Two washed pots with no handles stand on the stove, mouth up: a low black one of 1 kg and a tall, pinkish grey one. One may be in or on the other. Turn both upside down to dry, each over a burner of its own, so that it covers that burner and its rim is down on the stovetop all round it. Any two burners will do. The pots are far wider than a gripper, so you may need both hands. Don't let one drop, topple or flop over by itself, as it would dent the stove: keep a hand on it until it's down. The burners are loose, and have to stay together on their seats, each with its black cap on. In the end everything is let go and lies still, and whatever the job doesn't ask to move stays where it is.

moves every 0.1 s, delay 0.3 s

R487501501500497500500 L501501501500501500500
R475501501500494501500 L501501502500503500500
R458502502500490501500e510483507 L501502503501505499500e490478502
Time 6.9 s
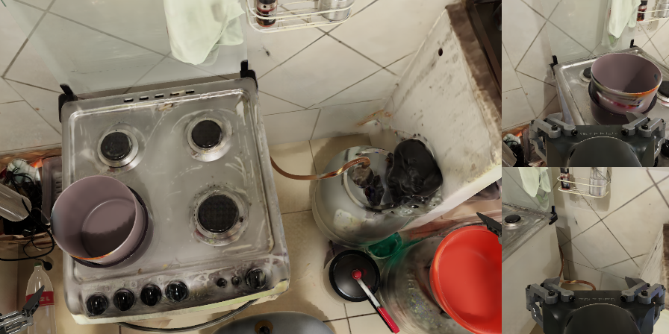C570 R617705308458559569585498553102e638670169 L392706271519558579597499477102e417672132

R448503503501488502500e514478512 L500503503501505499500e488473502
R438506501500485501500 L499506501499506500500
R433506502499483502500 L501504503500508499500
R429505503500481502500 L501505504501508499500
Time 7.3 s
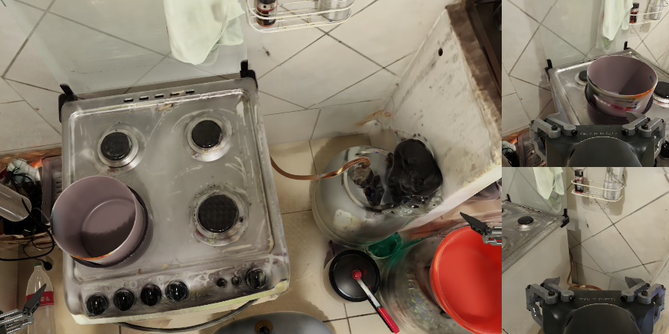C570 R602705309449558564578499563102e642667173 L393706272525557578596499471102e414668133

R430504503501481502500e526487544 L500505504501507499500
R430503502500482503500e526486551 L500504504501507499500e486493511
R431506501499483502500 L500504504501508500500e486494512
R431506501500483502500 L500505503500508499500
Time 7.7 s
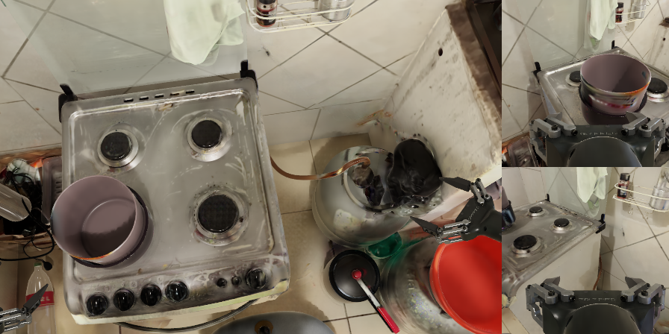C570 R575707310434556550560500580102e650663187 L395708274535556575591499459102e408665137

R431505501500482502500 L500504504500507499500
R432505501500482502500 L500504505501507499500
R433504503500483502500 L501504505501507499500
R433505502500484502500 L500504504501507500500
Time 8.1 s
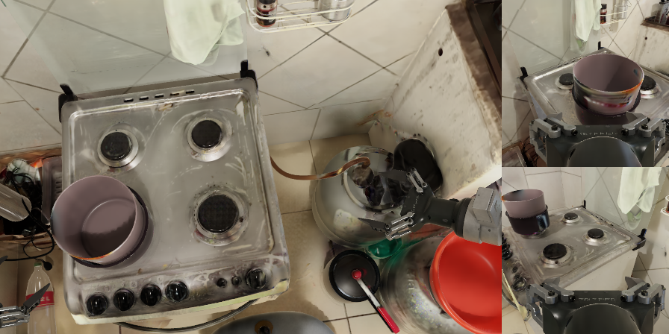C570 R547709309422554532539502592102e656658214 L396709276544555571586499448102e402663142

R433506502500484501500 L501503504501507500500
R434508501500483501500 L501503505501507499500
R434507503500483502500 L501504505501507499500
R435506504500483502500 L500504505501507499500
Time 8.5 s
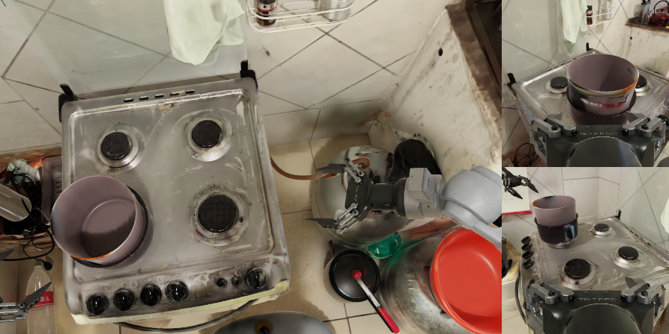C570 R523710310416551515519502598102e655654244 L397710277551553568580499440102e398663146

R434505505500483502500 L500503505501508499500
R434504507500483502500 L499502504501508499500
R434504507501483502500 L498502504501507499500
R434504508501484502500 L498502504501507499500e489491518
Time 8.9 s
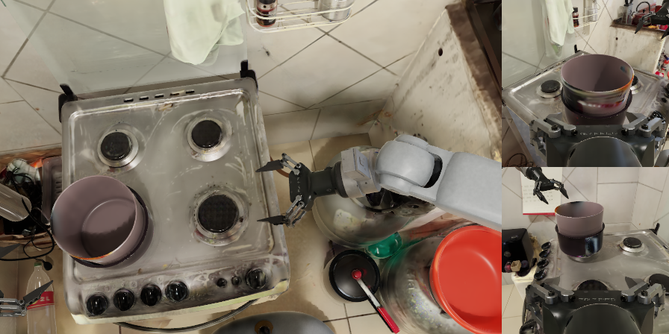C570 R492712309413548491491503600102e635651279 L398712279560551561571499430102e392662154

R434505508500484502500e423500547 L499502504501508499500e488490519
R440505509500486502500e426498536 L499504503501507500500
R448506509501488501500 L499504504501505500500
R460504508501492501500 L500503503500504499500
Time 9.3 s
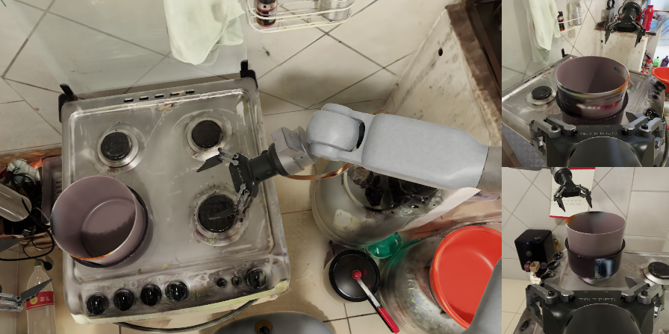C570 R465713309416545468466502594102e609653300 L399712281568549554562500422102e387660161

R468504505501494501500 L501502503
R484502504500497501500 L500502502
R494501502
Re498496500
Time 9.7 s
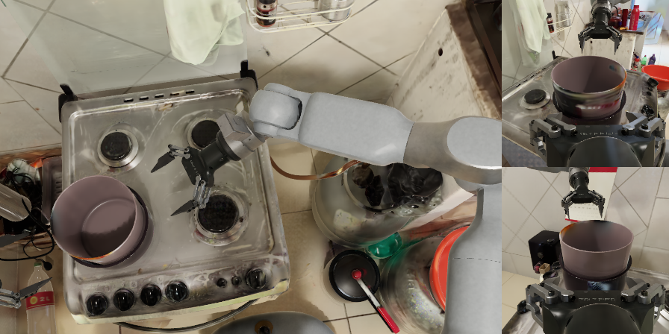C570 R448715310421544457452500588102e587654308 L399714282572549550557500418102e384659166

Re498495500
hold
hold
hold
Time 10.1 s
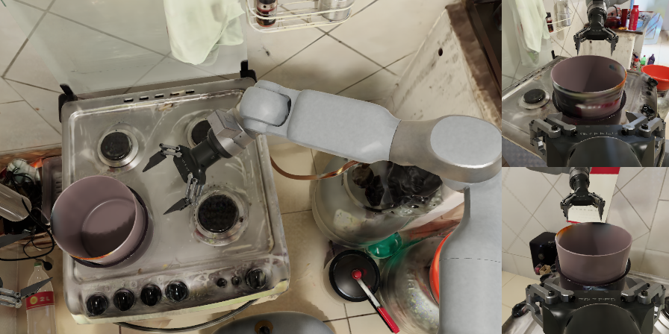C570 R446715310421544457452501588102e582654309 L399714282572549550557500418102e384659166

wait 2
R492505497 L506505506501501499500
R484510493501501499500 L511511512502502499500
R479515488500502499500 L516515514501503498500
R478517486 L518516515501502497500
R481516487 L516515512
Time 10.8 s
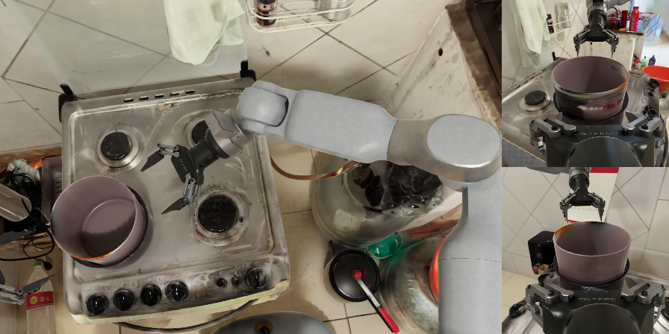C570 R443716310421544458453499588102e580654309 L401716285573547550556501417102e383659169

R484513490e484500501 L514512507
R490508494e489496501 L512506504
R494503495 L510502502
R496499497 L507500500500501499500
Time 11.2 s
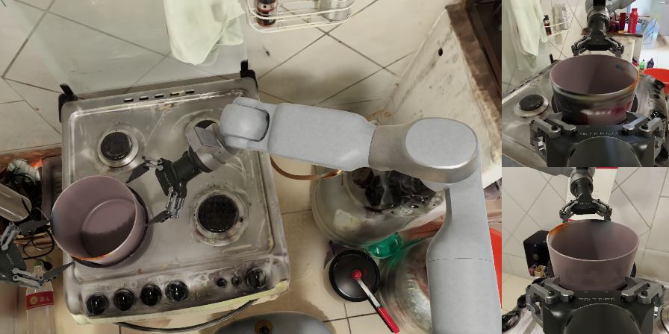C570 R435722305420544459454500589102e574656310 L407721291574545550555501417102e381658174

R496498495 L507500499
R496497493 L507499500500502500500
R496497492499499501500 L507499500
R495496490 L508498500
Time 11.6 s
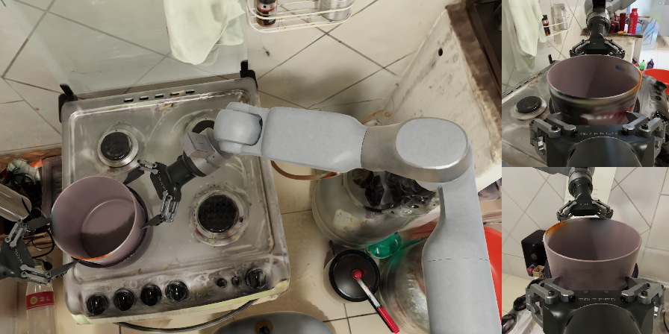C570 R433723305420545459455500589102e572656310 L409721292575544550555501416102e380658175

R494495489 L509498500500502499500
R494495490 L509498500
R494495490499498502500 L509497500
R494495490499498502500 L508497500
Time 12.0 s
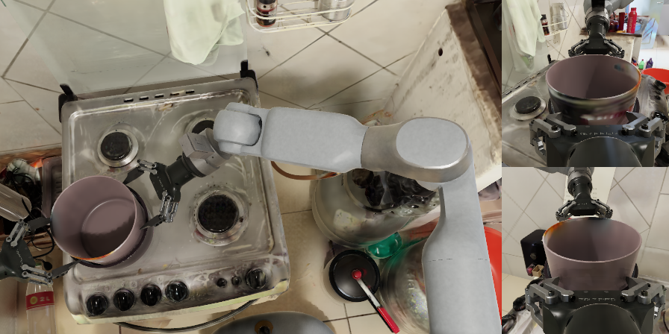C570 R433723305420545460455500589103e572655310 L409721292575545549554501416102e380658175

R494495490e495497500 L508498500
R494495490e495496500 L508498501
R494495490 L508497501
R494495490 L508497501
R494495490 L508497501
R494495490 L508497501
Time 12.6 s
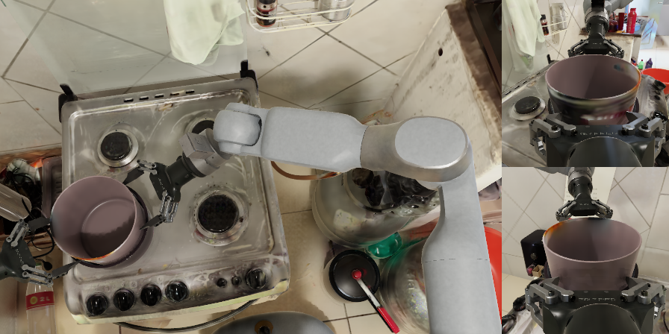C570 R433723305420545460455500589103e571654310 L409721292575545549554501416102e380658175

R493488490499497502500 L509490501501503499500
R492480489499496503500 L509483502501504499500
R492469490499496503500 L509472503502504499500
R492461490499497503500 L509465503502503499500
R492451489500498503500 L509455502502502499500
R493444488499498502500 L511449501502502499500
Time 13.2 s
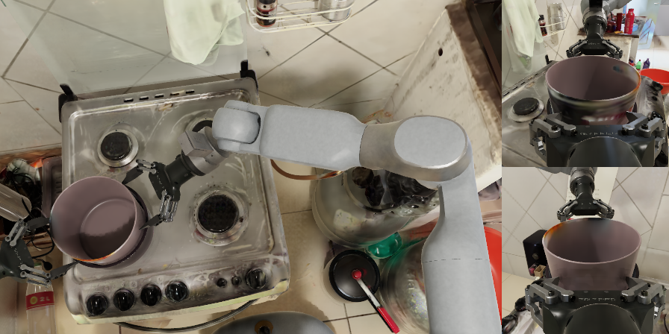C570 R433719304421545458453500588103e571652310 L409718292576545547553500415102e380658174

R498444492504498504500 L515449505506503502500
R502448494509499506500e520480496 L519454508510503506500
R505464494510499506500e521488496 L522468508510504507500
R505476493510499506500 L523481507510504506500
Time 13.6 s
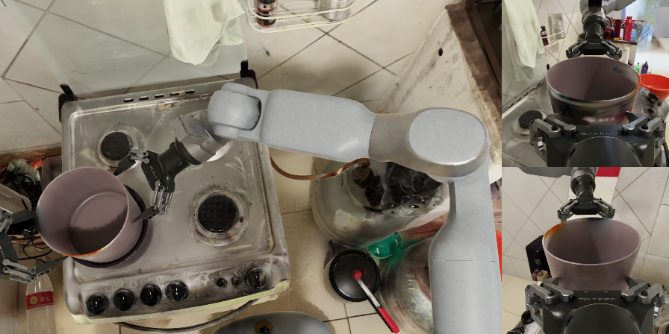C570 R433703305421546459453498588103e574644309 L409701292575545548553503415102e381660172

R505483492510498505500 L523487506509503506500
R503483491508498505500 L521487504508503505500e501496496
R503485491508498505500 L522487505509504504500e501495497
R505487491509499505500 L523489505509504505500
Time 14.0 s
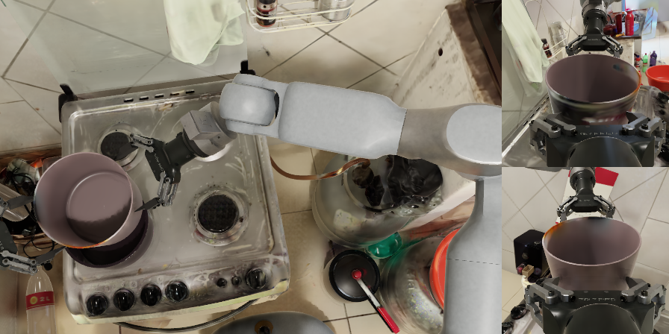C570 R438695309418548469456481588103e583639307 L414694296570548553550519416102e382661170

R506486492509499505500e517498495 L525489505510504506500
R504487491508498504500e514500496 L523489504509504504500
R504486491508498505500 L523489504508504504500
R505487491508499505500 L524489505509504505500
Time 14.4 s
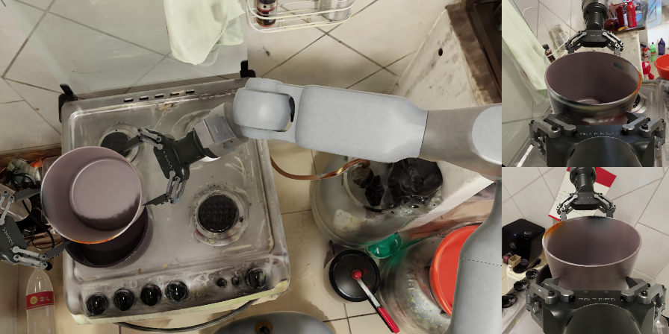C570 R441693311416548476458469585103e588636306 L417692299567548557548531418102e383660168

R505486491509499505500 L526488506510504505500
R504487491508499505500 L525489505510504505500
R505487490508498505500 L525489504509504504500
R505488490508498505500 L526489504509504504500
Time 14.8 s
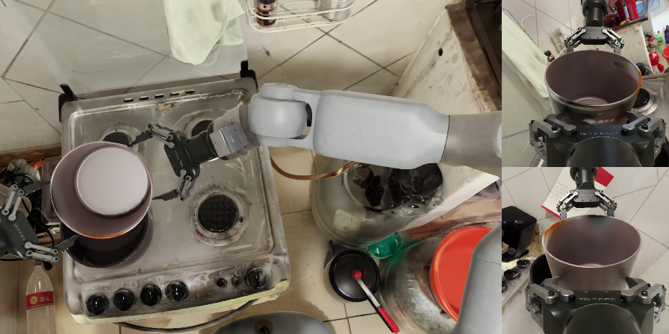C570 R446691314413547486463455581103e596635304 L421690302563547562543545422102e384661166

R505488491509499505500 L527490504510504504500
R506489490509499505500 L527490503510504504500
R501490488505498504500 L523491500506504501500
R501490488504497504500 L523491501506505501500
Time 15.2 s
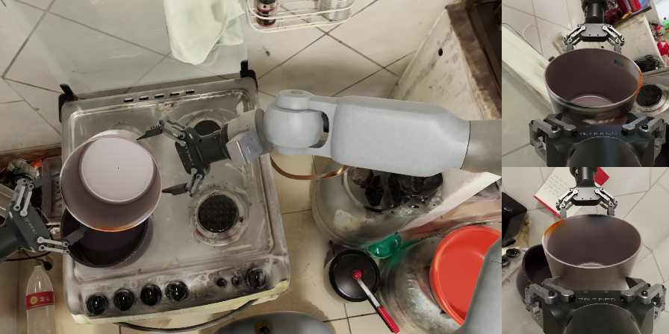C570 R450689317410544495467442575103e602634301 L425688306559545567538558428102e385662165

R504489491507498504500 L525490503508505502500
R506489491508498505500 L528490504509505503500
R506490491508498505500 L528491504509505503500
R503492489505498504500 L526492501507505502500
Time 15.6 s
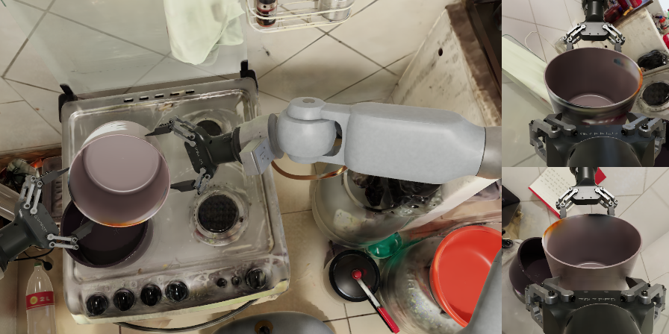C570 R453687319409541501471435570103e607634299 L429687308558542570535565433102e385662165

R503492489505498504500 L526492501507505502500
R505491491507498504500 L528491502509506502500
R506491491508498505500 L530491502510506502500
R506491491508498505500 L530491502510506502500
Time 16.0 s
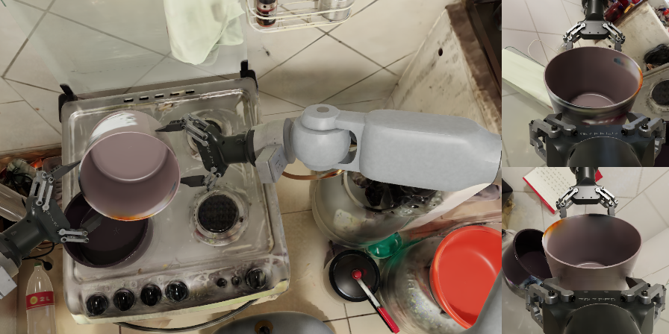C570 R457686322407537507475427563103e612635296 L432685311557538573530573439102e385663165

R504492489505497504500 L528492500507506501500
R504493489505497504500 L528492500508506501500
R505492491508497505500 L529491501510507502500
R506493490508497506500 L531492500510507502500
